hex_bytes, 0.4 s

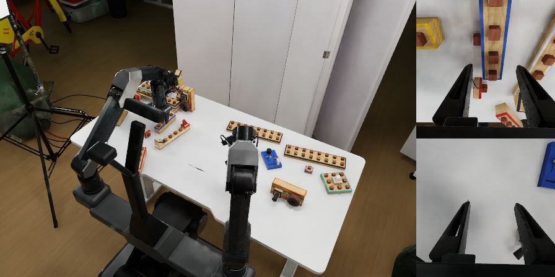R 119 932 818, 5 87 49, 92 -23 31, 54. L -219 978 1152, 0 100 -1, 83 0 -55, 57. Camera 1042, 0 69 72, 100 0 0

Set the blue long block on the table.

7FB8008048008008006F48047FA85E7FE81780162D
